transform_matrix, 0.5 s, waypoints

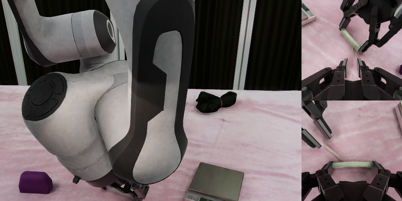R 375 68 16, 47 -17 -87, -33 -94 1, 73. L 450 108 40, -61 -24 -75, -51 85 15, 20. Camera -133 -56 485, 88 11 -46, 13 -99 0
right matrix: 0.818 -0.332 0.470 0.375 -0.283 -0.943 -0.172 0.068 0.500 0.008 -0.866 0.016; gripper: 0.073
left matrix: -0.604 -0.510 -0.612 0.450 -0.476 0.847 -0.236 0.108 0.639 0.149 -0.755 0.040; gripper: 0.020

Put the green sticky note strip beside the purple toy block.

right matrix: 0.819 -0.331 0.469 0.375 -0.283 -0.944 -0.171 0.067 0.500 0.007 -0.866 0.016; gripper: 0.033
left matrix: -0.610 -0.512 -0.604 0.441 -0.474 0.847 -0.239 0.105 0.634 0.140 -0.760 0.028; gripper: 0.000
